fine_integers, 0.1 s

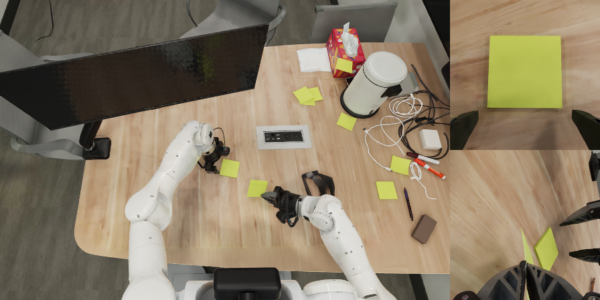R 367 -121 88, 37 71 -59, 43 43 79, 0. L 518 59 41, -7 -31 -95, -98 21 0, 79. Camera 67 49 1164, 42 -1 -91, 0 -100 1
36721,-12150,8829,8722,25416,13439,0,51785,5880,4102,18041,-22365,2923,7856

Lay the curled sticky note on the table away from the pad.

35280,-12993,6810,8939,25542,13358,0,52037,5919,5335,17950,-22395,3061,7960
